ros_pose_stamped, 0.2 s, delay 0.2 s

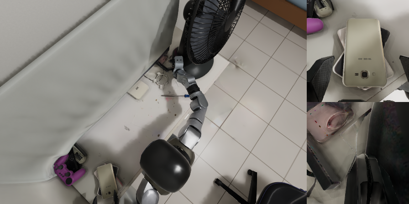R 314 -462 17, 63 -44 -64, -65 -75 -13, 0. L 113 288 107, 67 -42 -61, -53 -85 1, 82. Camera 86 -10 884, 18 -21 -96, -76 -65 0
right_pose: {position: {x: 0.3141, y: -0.4619, z: 0.0168}, orientation: {x: 0.840, y: -0.339, z: 0.414, w: 0.093}}
right_gripper: {position: 0.0000}
left_pose: {position: {x: 0.1135, y: 0.2879, z: 0.1068}, orientation: {x: 0.864, y: -0.243, z: 0.422, w: 0.126}}
left_gripper: {position: 0.0816}

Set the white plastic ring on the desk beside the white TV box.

right_pose: {position: {x: 0.2826, y: -0.4654, z: -0.0021}, orientation: {x: 0.851, y: -0.349, z: 0.376, w: 0.112}}
left_gripper: {position: 0.0822}
